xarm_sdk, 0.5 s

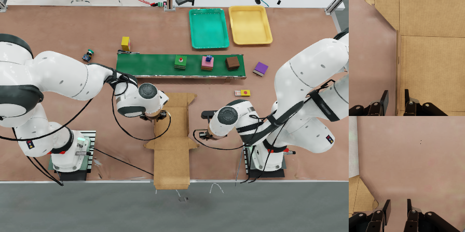R 6 -215 99, 0 0 -100, 4 -100 0, 30. L 113 80 81, 0 1 -100, 4 -100 -1, 30. Camera -224 -12 1124, 33 -2 -95, -1 -100 1
right.set_servo_cartesian([5.6, -214.5, 98.7, -179.9, -0.1, 2.4])
right.set_gripper_position(288)
left.set_servo_cartesian([113.1, 80.0, 81.2, -179.5, 0.0, 2.5])
left.set_gripper_position(284)

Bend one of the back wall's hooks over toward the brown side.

right.set_servo_cartesian([5.6, -214.6, 98.7, -179.9, -0.1, 2.5])
left.set_servo_cartesian([112.3, 79.9, 108.2, -180.0, 0.0, 2.6])
left.set_gripper_position(283)
